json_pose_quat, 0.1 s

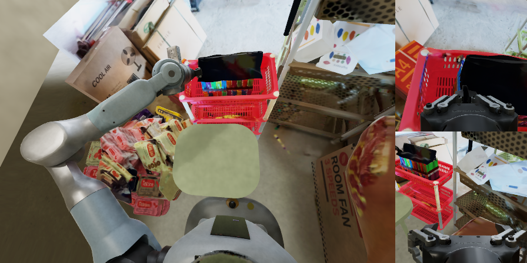R 297 -574 864, 71 38 -59, 49 -87 3, 104. L 691 143 733, 65 -15 -75, -3 -98 18, 9. Camera 163 -2 1330, 36 20 -91, 7 -98 -19
{"right": {"position": [0.297, -0.574, 0.864], "rotation": [0.101, -0.861, -0.230, -0.442], "gripper": 0.104}, "left": {"position": [0.691, 0.143, 0.733], "rotation": [0.087, 0.935, 0.018, 0.344], "gripper": 0.009}}

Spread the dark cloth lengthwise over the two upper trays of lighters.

{"left": {"position": [0.701, 0.143, 0.731], "rotation": [0.086, 0.936, 0.022, 0.341], "gripper": 0.000}}
